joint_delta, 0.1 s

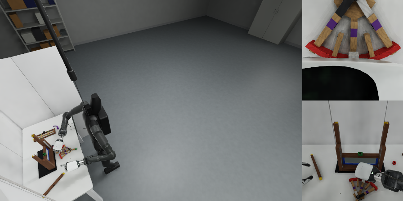R joints -47 -31 71 -5 -62 4 24, 461 -17 30, 12 -3 -99, 32 95 1, 26, tips -59 129 173, -54 178 166, -41 122 106, -58 127 97, -85 124 93. L joints 11 35 -7 -24 26 7 16, 404 264 171, 65 -61 -44, 69 25 68, 46, tips -5 119 188, -5 185 181, 5 124 115, 24 130 113, 45 130 116. Camera -29 1224 1692, -37 -59 -72, -84 53 0

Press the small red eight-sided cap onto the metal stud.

R498500499496502501505508 L500500500500500500500504t500501500i500499500
